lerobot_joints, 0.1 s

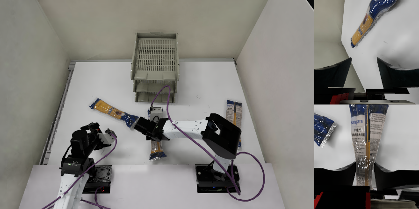R joints 65 102 61 -32 29 57, 198 -11 43, 55 3 -83, 7 -100 0, 53. L joints -7 1 4 -32 8 63, 206 292 74, 84 -22 -50, -54 -39 -74, 85. Camera -161 -12 944, 51 -1 -86, -1 -100 0
{"right_j1.pos": 65.1, "right_j2.pos": 102.4, "right_j3.pos": 60.6, "right_j4.pos": -31.6, "right_j5.pos": 29.2, "right_j6.pos": 56.8, "right_grip.pos": 62, "left_j1.pos": -6.7, "left_j2.pos": 1.1, "left_j3.pos": 4.0, "left_j4.pos": -31.8, "left_j5.pos": 7.8, "left_j6.pos": 63.5, "left_grip.pos": 100}

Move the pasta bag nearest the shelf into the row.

{"right_j1.pos": 64.4, "right_j2.pos": 104.9, "right_j3.pos": 59.2, "right_j4.pos": -28.6, "right_j5.pos": 30.2, "right_j6.pos": 58.0, "right_grip.pos": 100, "left_j1.pos": -6.7, "left_j2.pos": 1.1, "left_j3.pos": 4.0, "left_j4.pos": -31.8, "left_j5.pos": 7.8, "left_j6.pos": 63.5, "left_grip.pos": 100}
